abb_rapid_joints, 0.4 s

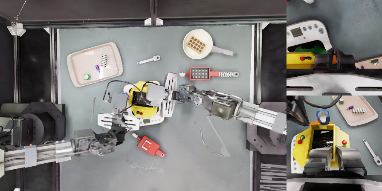R joints -20 12 28 66 10 -74, 141 13 93, 8 72 -69, 99 -11 0, 4. L joints -1 10 29 24 51 -101, 68 117 70, 32 -2 -95, 12 99 2, 0. Camera 149 -1 773, -3 6 -100, 0 -100 -6
T_ROB_R: MoveAbsJ [-19.9,12.5,28.1,65.5,9.9,-74.2], vmax, fine, tool0;
T_ROB_R: g_MoveTo 3.9;
T_ROB_L: MoveAbsJ [-0.8,10.5,28.8,24.0,51.3,-101.0], vmax, fine, tool0;
T_ROB_L: g_MoveTo 0.0;

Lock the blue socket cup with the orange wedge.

T_ROB_R: MoveAbsJ [-19.9,12.5,27.9,65.2,10.4,-74.3], vmax, fine, tool0;
T_ROB_R: g_MoveTo 17.4;
T_ROB_L: MoveAbsJ [-2.1,10.5,28.6,24.2,51.8,-102.3], vmax, fine, tool0;
